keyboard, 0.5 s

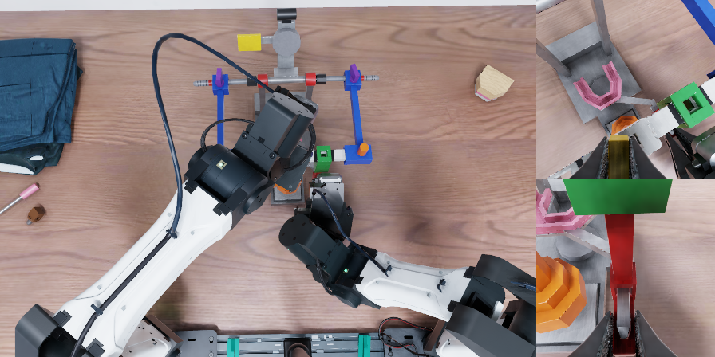R 93 821 262, -2 50 86, 100 0 2, 12. L 27 670 291, 27 80 54, 88 2 -47, 11. Camera 891, 0 94 33, 100 0 0

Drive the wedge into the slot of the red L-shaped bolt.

R> a1 r28 j1 x12 L> f1 x11
